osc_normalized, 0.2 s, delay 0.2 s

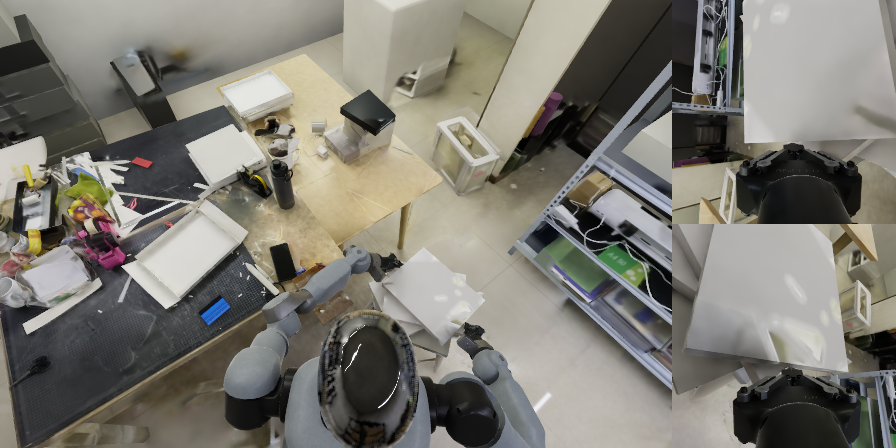R 354 -439 -56, 69 -9 -72, 56 -56 61, 0. L 593 -203 -54, 32 -69 -65, -42 51 -75, 0. Camera -92 35 1283, 55 4 -84, 6 -100 0

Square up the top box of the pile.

[0.135, -0.042, 0.003, -0.015, 0.000, 0.239, 1.00, -0.124, 0.124, 0.006, 0.112, 0.124, 0.128, 1.00]
